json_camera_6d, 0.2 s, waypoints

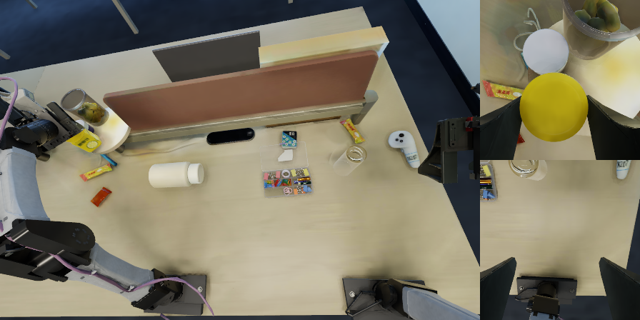R 394 10 366, 10 -10 99, 99 -9 -11, 87. L -557 -94 641, -32 -39 87, 84 -53 7, 65. Camera 715, -15 -37 -92
{"right": {"position": [0.394, 0.010, 0.366], "rotation": [-0.101, -0.991, -0.087, 0.990, -0.091, -0.110], "gripper": 0.087}, "left": {"position": [-0.557, -0.094, 0.641], "rotation": [-0.434, -0.751, -0.497, 0.843, -0.533, 0.069], "gripper": 0.065}}

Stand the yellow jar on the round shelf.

{"right": {"position": [0.394, 0.010, 0.366], "rotation": [-0.101, -0.991, -0.088, 0.990, -0.091, -0.111], "gripper": 0.086}, "left": {"position": [-0.559, -0.095, 0.638], "rotation": [-0.426, -0.751, -0.504, 0.848, -0.525, 0.067], "gripper": 0.087}}
